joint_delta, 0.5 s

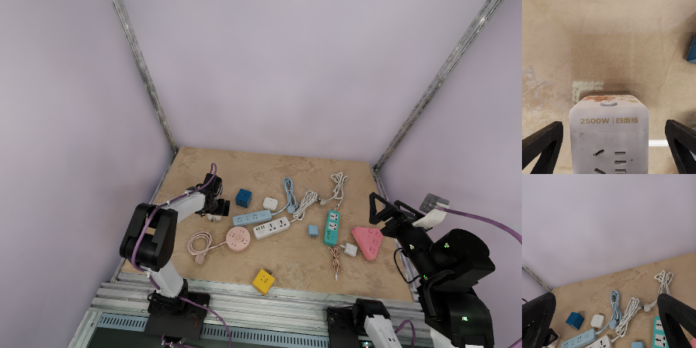R joints 0 34 64 -36 -11 25, 225 -272 423, 97 19 -12, 12 -89 -43, 88. L joints -9 99 57 -30 -3 -9, 362 259 47, 34 0 -94, 1 -100 0, 88. Camera -90 42 871, 64 3 -77, 9 -100 3

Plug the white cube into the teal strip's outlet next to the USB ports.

L502500484521499497500
